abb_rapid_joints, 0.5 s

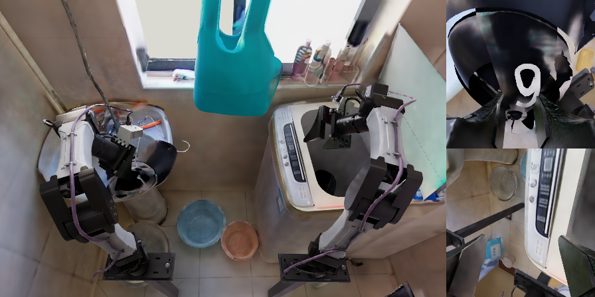R joints -19 99 93 -69 -38 -12, 345 -289 984, 39 50 -77, 8 -85 -52, 87. L joints 23 90 77 -79 26 57, 244 323 932, 14 -41 -90, -57 -78 26, 31. Camera -160 24 1664, 57 -1 -82, 1 -100 1
T_ROB_R: MoveAbsJ [-19.4,98.9,92.9,-69.2,-37.6,-12.3], vmax, fine, tool0;
T_ROB_R: g_MoveTo 86.6;
T_ROB_L: MoveAbsJ [23.1,90.3,77.3,-79.0,25.6,57.1], vmax, fine, tool0;
T_ROB_L: g_MoveTo 30.7;

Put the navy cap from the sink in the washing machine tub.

T_ROB_R: MoveAbsJ [-13.2,102.0,91.3,-76.3,-51.2,-8.8], vmax, fine, tool0;
T_ROB_L: MoveAbsJ [12.1,85.0,73.5,-68.9,36.3,63.5], vmax, fine, tool0;
T_ROB_L: g_MoveTo 0.0;
